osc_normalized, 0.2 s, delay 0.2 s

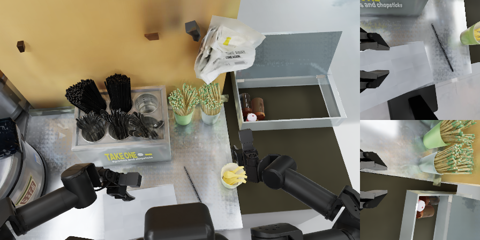R 447 -281 152, 67 1 -75, 11 -99 8, 40. L 294 174 158, -7 -41 -91, -99 16 0, 41. Camera -28 -10 1388, 45 -2 -89, -7 -100 -1

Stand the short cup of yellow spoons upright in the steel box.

[-0.273, 0.154, -0.028, -0.027, -0.067, 0.004, 0.43, 0.000, 0.000, 0.000, 0.000, 0.000, 0.000, 0.24]
